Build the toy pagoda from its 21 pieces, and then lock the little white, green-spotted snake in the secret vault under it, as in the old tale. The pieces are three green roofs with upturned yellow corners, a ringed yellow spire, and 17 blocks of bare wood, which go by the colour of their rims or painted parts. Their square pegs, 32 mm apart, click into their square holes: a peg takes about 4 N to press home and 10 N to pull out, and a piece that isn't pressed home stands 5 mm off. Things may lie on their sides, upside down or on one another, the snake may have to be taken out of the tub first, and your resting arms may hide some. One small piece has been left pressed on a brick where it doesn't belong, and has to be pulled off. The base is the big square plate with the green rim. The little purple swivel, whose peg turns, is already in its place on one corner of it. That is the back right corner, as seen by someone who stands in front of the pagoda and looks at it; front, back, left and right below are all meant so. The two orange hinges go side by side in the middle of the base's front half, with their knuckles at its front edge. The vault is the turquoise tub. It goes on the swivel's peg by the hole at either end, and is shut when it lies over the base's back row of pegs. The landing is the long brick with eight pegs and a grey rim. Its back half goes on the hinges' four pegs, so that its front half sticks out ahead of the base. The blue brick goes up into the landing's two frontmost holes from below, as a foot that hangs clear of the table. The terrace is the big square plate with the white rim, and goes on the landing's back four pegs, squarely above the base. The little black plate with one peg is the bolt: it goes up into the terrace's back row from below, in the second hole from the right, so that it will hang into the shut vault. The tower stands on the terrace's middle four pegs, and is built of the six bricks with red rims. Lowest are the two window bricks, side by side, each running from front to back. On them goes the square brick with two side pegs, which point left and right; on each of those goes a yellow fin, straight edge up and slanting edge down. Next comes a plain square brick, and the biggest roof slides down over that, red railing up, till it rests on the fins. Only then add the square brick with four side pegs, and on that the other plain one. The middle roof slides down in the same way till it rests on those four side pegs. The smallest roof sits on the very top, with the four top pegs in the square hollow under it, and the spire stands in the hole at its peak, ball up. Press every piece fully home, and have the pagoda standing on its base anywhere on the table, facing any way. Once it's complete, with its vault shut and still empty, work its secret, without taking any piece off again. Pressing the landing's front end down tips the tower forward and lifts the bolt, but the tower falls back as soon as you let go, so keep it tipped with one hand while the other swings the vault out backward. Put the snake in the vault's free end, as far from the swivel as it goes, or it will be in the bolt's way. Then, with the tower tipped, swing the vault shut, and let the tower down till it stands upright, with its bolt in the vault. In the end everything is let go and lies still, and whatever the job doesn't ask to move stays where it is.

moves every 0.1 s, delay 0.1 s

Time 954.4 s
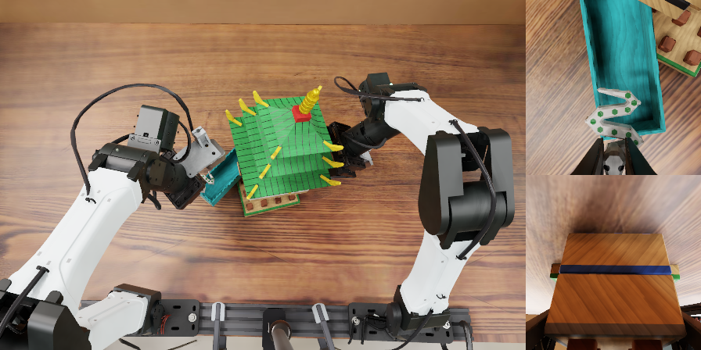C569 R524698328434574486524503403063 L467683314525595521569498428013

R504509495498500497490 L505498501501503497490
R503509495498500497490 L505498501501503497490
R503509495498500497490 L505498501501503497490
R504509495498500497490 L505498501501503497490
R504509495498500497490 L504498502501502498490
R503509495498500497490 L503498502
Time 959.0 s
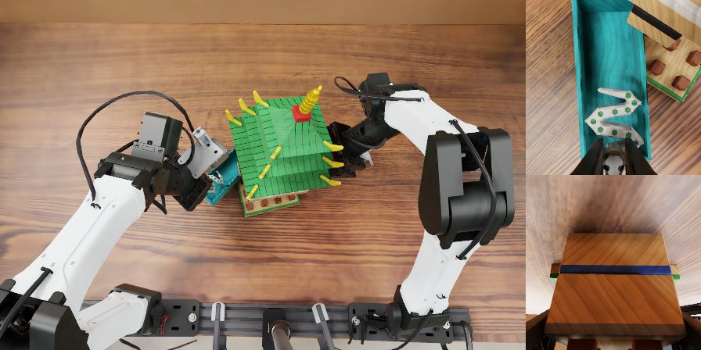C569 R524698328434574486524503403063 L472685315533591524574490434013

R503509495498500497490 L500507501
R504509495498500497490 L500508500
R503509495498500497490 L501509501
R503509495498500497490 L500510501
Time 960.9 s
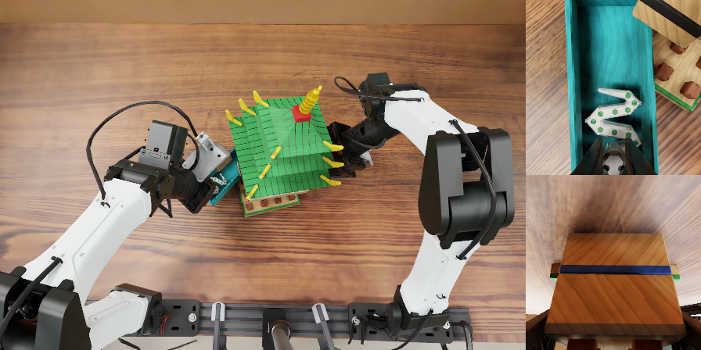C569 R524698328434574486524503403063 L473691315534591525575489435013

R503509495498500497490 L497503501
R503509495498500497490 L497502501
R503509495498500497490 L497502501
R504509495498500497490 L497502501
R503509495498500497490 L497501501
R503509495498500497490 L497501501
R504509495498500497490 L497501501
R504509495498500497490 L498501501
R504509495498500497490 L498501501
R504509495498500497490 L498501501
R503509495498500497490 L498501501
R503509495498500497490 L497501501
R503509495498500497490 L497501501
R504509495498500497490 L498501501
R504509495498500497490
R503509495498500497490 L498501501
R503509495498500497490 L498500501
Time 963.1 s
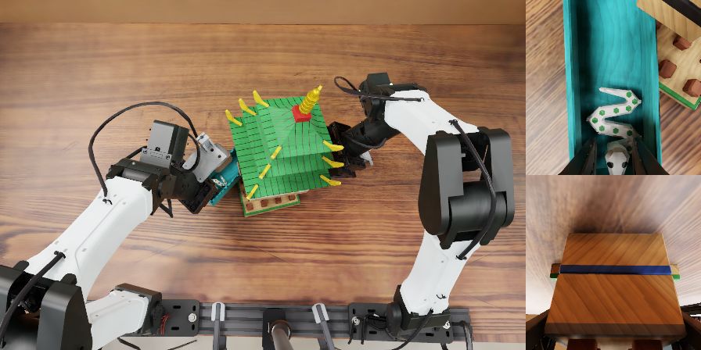C569 R524698328434574486524503403063 L473692315533591523575489435021

R504509496498500497490
R503509495498500497490
R503509495498500497490 L499492501502500499500
R503509495498500497490 L498484502504500498500
R504509495498500497490 L495473498504500498500
R504509495498500497490 L491462496504500498500
R503509495498500497490 L488461500503496494500
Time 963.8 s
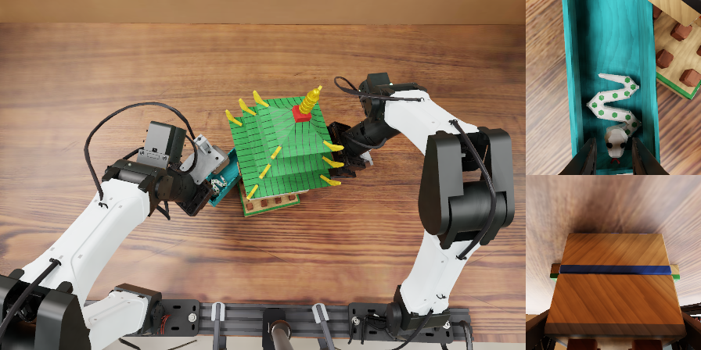C569 R524698328434574486524503403063 L471689313532592522576489436021

R503509496498500497490 L487466505501491491500
R504509495498500497490 L488476507498488487500
R504509495498500497490 L491482507497486485500
R503509495498500497490 L493486507496484483500
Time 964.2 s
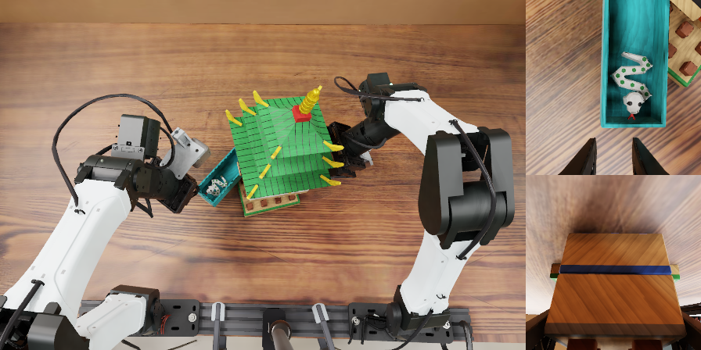C569 R524698328434574486524503403063 L464683313534591522582483445021

R503509495498500497490 L494488506494483483500
R503509495498500497490 L494488506493482482500
R504509495498500497490 L494488507493482482500
R503509495498500497490 L493486508494482482478
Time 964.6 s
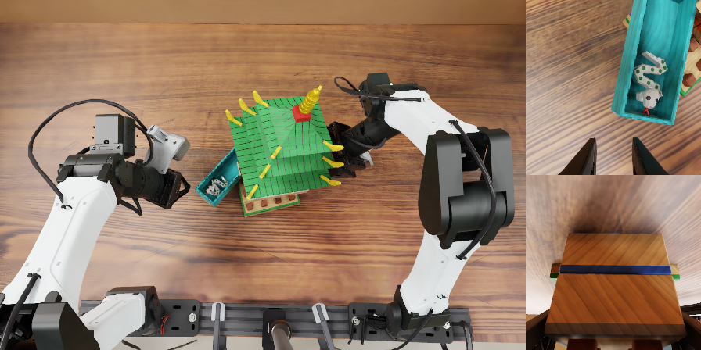C569 R524698328434574486524503403063 L460682314541589521588468464021

R503509495498500497490 L493486508495482482478
R504509495498500497490 L494488509495482482495
R504509495498500497490 L496490510496483482500
R503509495498500497490 L502494510497488486500
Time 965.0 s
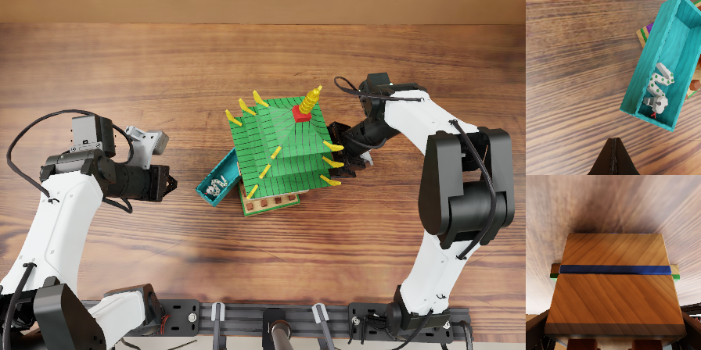C569 R524698328434574486524503403063 L456682315549584523587454485000

R503509495498500497490 L507496510500493490500
R503509495498500497490 L510499508501497493500
R504509495498500497490 L510502505500498494500
R504509495498500497490 L511505502498499495500
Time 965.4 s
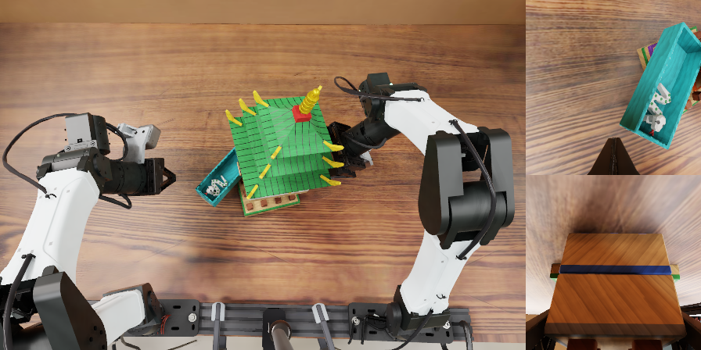C569 R524698328434574486524503403063 L455681319552581527585448492000

R504509495498500497490 L512507500498499495500
R503509495498500497490 L512507499498500495500
R503509495498500497490 L510506498498500495500
R503509495497500497490 L508503497498500496500
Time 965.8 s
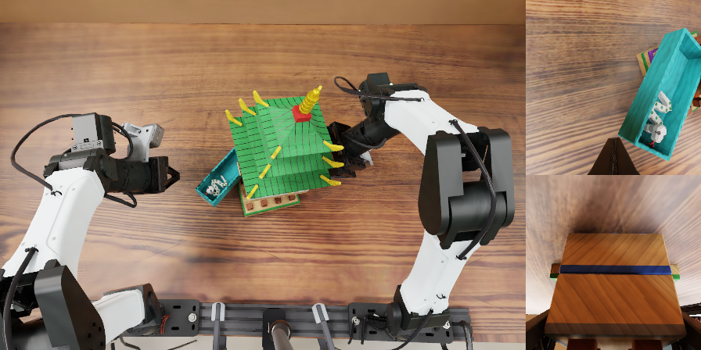C569 R524698328434574486524503403063 L457683321552581527585447493000

R504509495498500497490 L507501497499500496500
R503509496498500497490 L507500497499500496500
R503509495498500497490 L507500497499500496500
R503509496498500497490 L507500497499501496500
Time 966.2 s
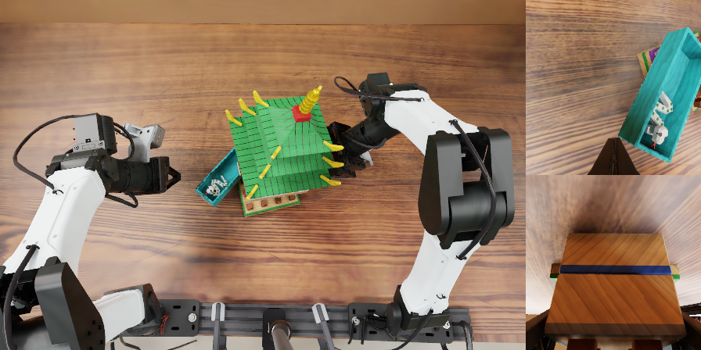C569 R524698328434574486524503403063 L457684321552581527585447494000

R504509495498500497490 L507500497499501497500
R504509495498500497490 L507500497500501497500
R503509495498500497490 L507500497499501496500
R504509495498500497490 L506500497499500496500
R504509495498500497490 L506500498500500496500
R503509495498500497490 L506500498500501497500
R503509495498500497490 L506500497499501497500
R504509495498500497490 L506499497499501496500
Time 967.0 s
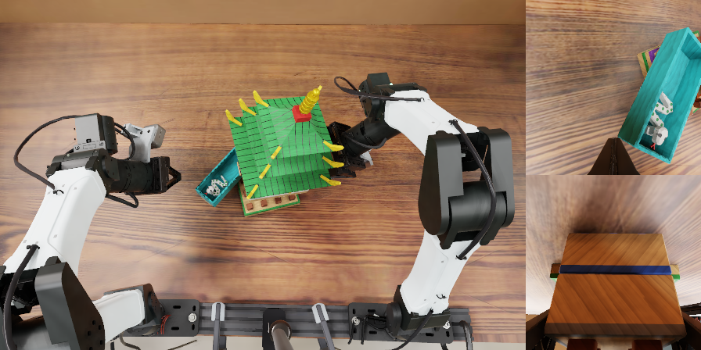C569 R524698328434574486524503403063 L457684321553581527585447494000

R504509495498500497490 L506499497499500496500
R504509495498500497490 L506499497499500496500
R503509495498500497490 L506499497499500496500
R504509495498500497490 L506499497499501497500
R503509495498500497490 L506499497499501497500
R503509495498500497490 L506500497499501497500
R503509495498500497490 L506500497500501497500
R504509495497500497490 L505500497500501497500
R503509495498500497490 L505500497
R503509496498500497490 L505499498
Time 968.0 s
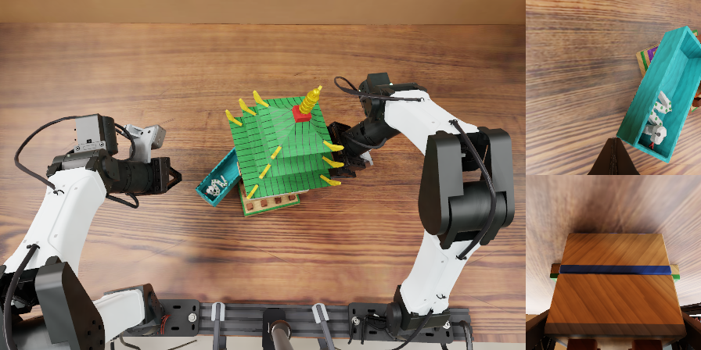C569 R524698328434574486524503403063 L458684320553580527584446494000

R504509495498500497490 L505499498
R503509495498500497490 L504499498
R503509495498500497490 L510508501500500498500
R504509495498500497490 L516516503
R504509495498500497490 L520524503498498497500
R503509495498500497490 L520528502496497498500
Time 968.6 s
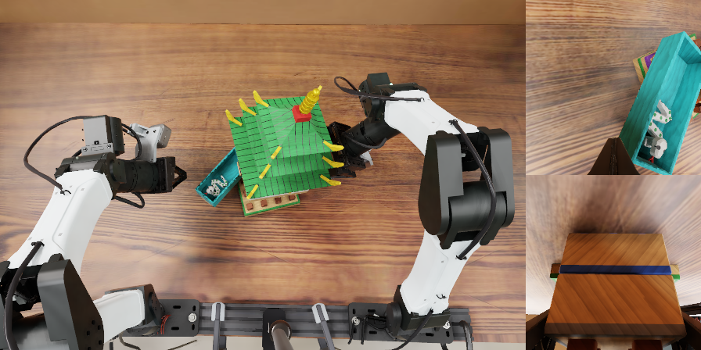C569 R524698328434574486524503403063 L461686322554579529584446491000

R504509495498500497490 L519521490495490498500
R504509495498500497490 L518513478495484499500
R503509495498500497490 L518504473496479499500
R503509495498500497490 L518498477498476499500
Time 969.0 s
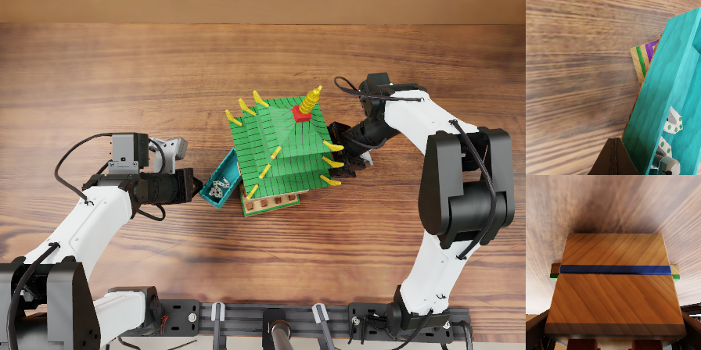C569 R524698328434574486524503403063 L468693318553579530583445497000

R504509495498500497490 L519499481497474499500
R504509495498500497490 L517502484496473499500
R503509495498500497490 L508503492496477499500
R503509495498500497490 L503503496497478500500
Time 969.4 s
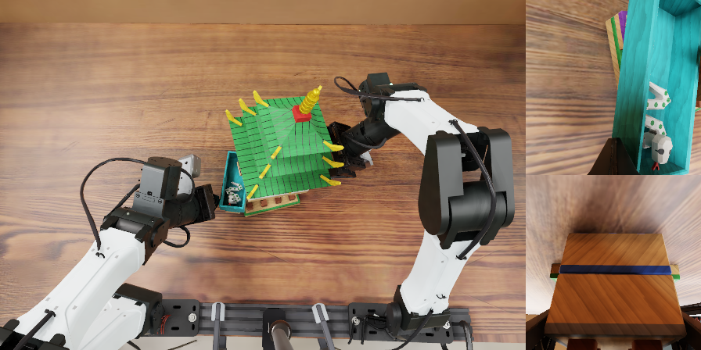C569 R524698328434574486524503403063 L477692311548579538582444510000

R504509495498500497490 L504502498498480501500
R504509495498500497490 L506501498500482501500
R503509495498500497490 L503500501501483500500
R503509495498500497490 L500500502501485500500
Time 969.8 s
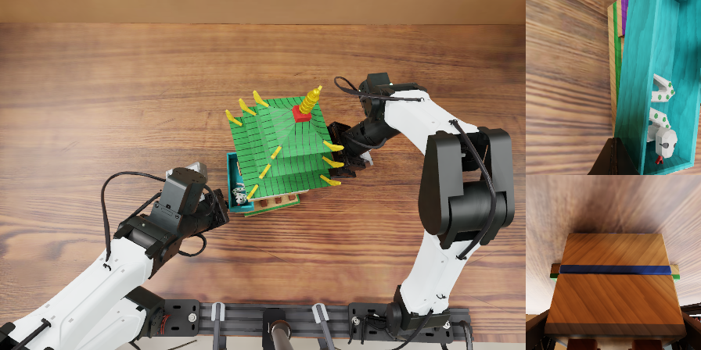C569 R524698328434574486524503403063 L481693309543580542580445523000

R504509495498500497490 L500499502501487500500
R504509495498500497490 L500499502501490501500
R503509496498500497490 L501499502501490501500
R503509495498500497490 L502499503502491501500
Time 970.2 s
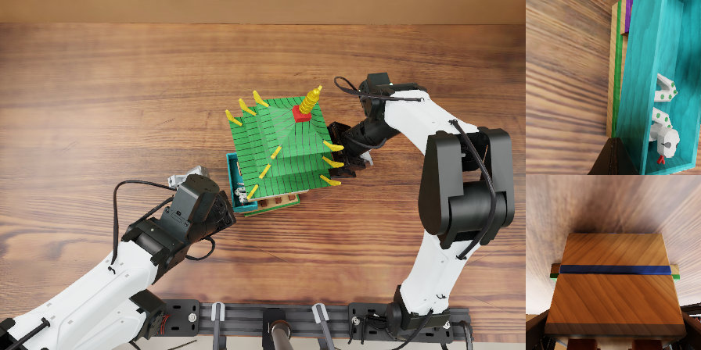C569 R524698328434574486524503403063 L483693308538580545578446530000

R504509496498500497490 L502498504502492500500
R503509495498500497490 L500497505502493500500
R503509495498500497490 L498497505502494501500
R504509495498500497490 L498496505502496501500
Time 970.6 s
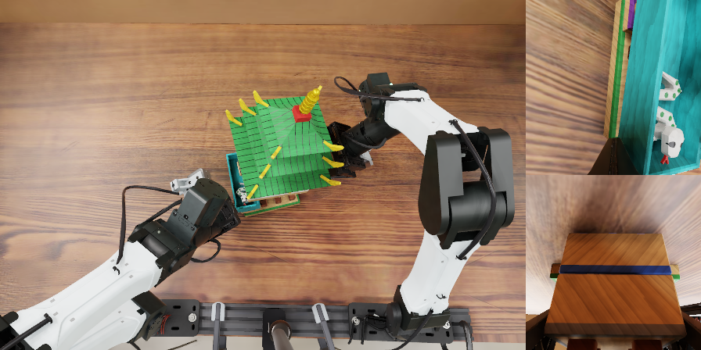C569 R524698328434574486524503403063 L484694308536581547577446535000

R503509495498500497490 L498496505503497501500
R503509495498500497490 L499495505503498500500
R504509495498500497490 L499495505503498500500
R504509495498500497490 L499496504502498500500
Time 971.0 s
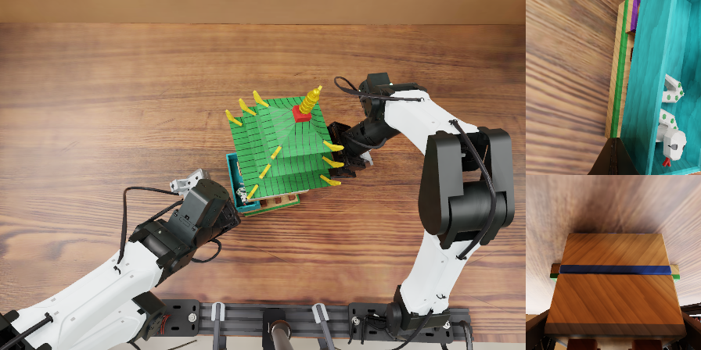C569 R524698328434574486524503403063 L483694308535581547576446536000

R503509495498500497490 L499496504502498500500
R503509495498500497490 L499496504502498500500
R503509495498500497490 L499496504
R504509495498500497490 L499496504
R504509495498500497490 L499496504
R503509495498500497490 L499496504
R503509495498500497490 L500496504
R504509495498500497490 L500496503
R504509495498500497490 L501496502
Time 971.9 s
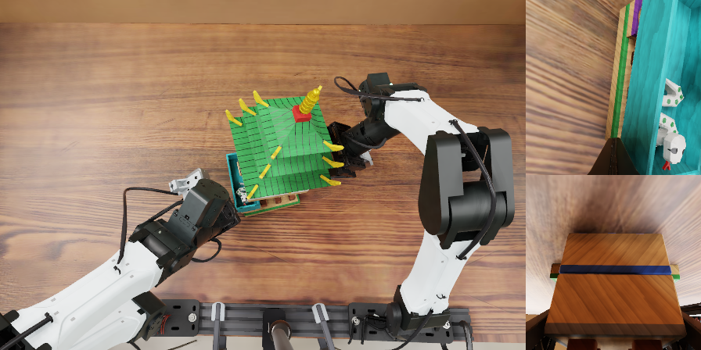C569 R524698328434574486524503403063 L483694308534581548576446536000

R503509495498500497490 L501496502
R503509495498500497490 L501496502
R504509495498500497490 L502496502
R503509495498500497490 L502496502
R503509495498500497490 L502496502
R503509495498500497490 L502496502
R504509495498500497490 L502496502
R504509495498500497490 L502496502
R503509495498500497490 L502496502
R503509495498500497490 L503497502
R503509495498500497490 L504497502
R504509495498500497490 L504498502
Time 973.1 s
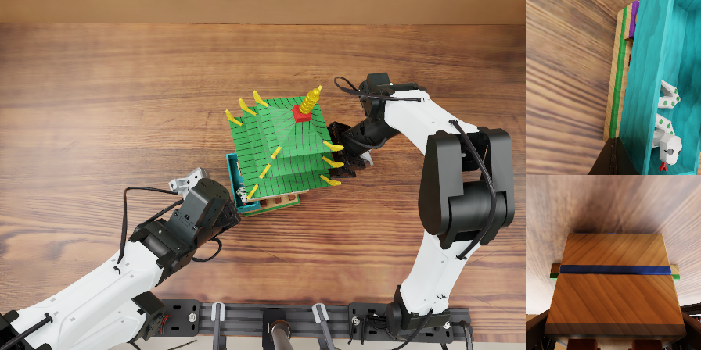C569 R524698328434574486524503403063 L483693309534580549576446536000

R504509496498500497490 L504499502
R503509496498500497490 L503500502
R503509495498500497490
R503509495498500497490
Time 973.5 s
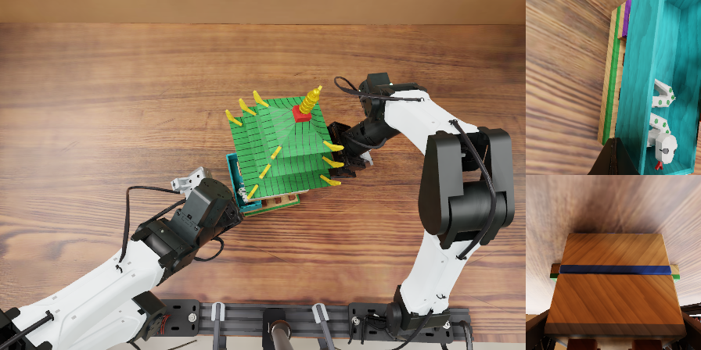C569 R524698328434574486524503403063 L484693309534580549576446536000

R504509495498500497490
R503509495498500497490
R503509495498500497490
R503509495498500497490
R504509495498500497490
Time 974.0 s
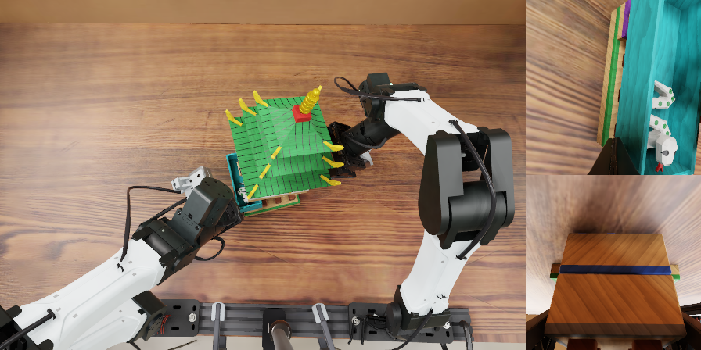C569 R524698328434574486524503403063 L485693309534580549576446536000

R503509495498500497490 L494500498
R503509495498500497490 L488500497
R504509495498500497490 L479495491
R503509495498500497490 L471494483
R503509495498500497490 L472493479499503501500
R503509495498500497490 L477496479499504501500
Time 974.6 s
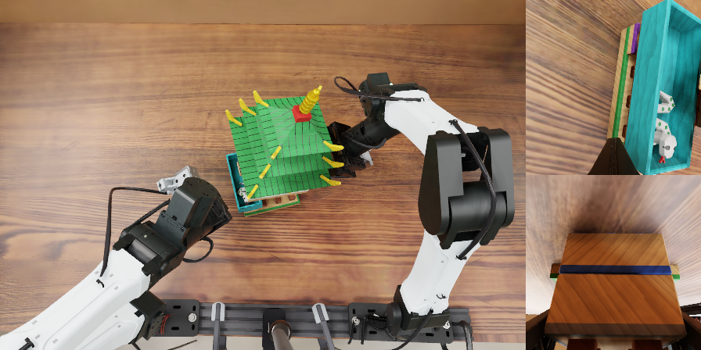C569 R524698328434574486524503403063 L478688308532579552574444538000

R504509495498500497490 L482500480498505501500
R504509495498500497490 L489503485498505500500
R503509495498500496490 L495506489498505500500
R503508495498500495490 L499508491497505500500
